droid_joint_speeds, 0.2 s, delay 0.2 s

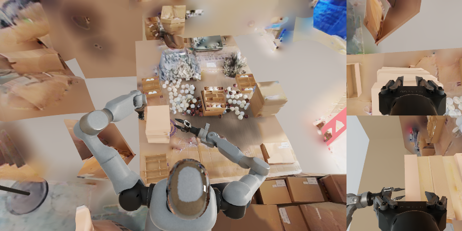R joints -23 53 -46 79 138 -25 -24, 544 65 221, 37 93 4, -3 5 -100, 87. L joints 116 54 -52 -88 121 -25 -44, 555 298 242, 16 2 -99, 98 13 16, 33. Camera -108 40 1422, 51 3 -86, 7 -100 0

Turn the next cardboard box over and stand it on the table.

[0.17, 0.02, -0.22, -0.07, 0.05, 0.03, -0.06, 0.13, 0.00, 0.00, 0.00, 0.00, 0.00, 0.00, 0.00, 0.67]
